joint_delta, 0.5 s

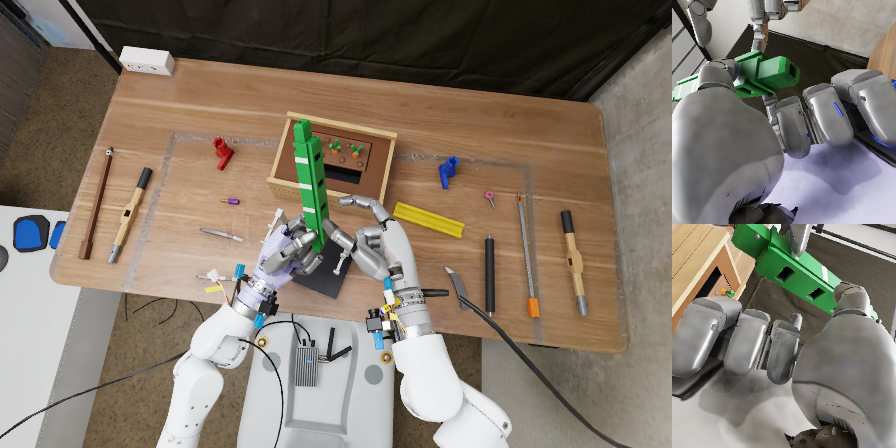R joints -59 -32 -11 -151 51 -50 -36, 495 -32 353, 35 93 -9, -77 35 54, 47, tips -66 -132 232, -65 -191 233, -30 -142 132, -9 -145 128, 10 -152 121. L joints 74 5 9 -123 -45 20 -4, 483 -2 311, 15 -75 64, 77 -32 -55, 27, tips -55 155 215, -55 194 217, -24 158 120, -4 160 116, 15 166 107. Camera 337 -46 882, 26 2 -96, 8 -100 0

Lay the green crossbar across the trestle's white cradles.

R524514465513488496484499 L500499502502501497498473i500500500
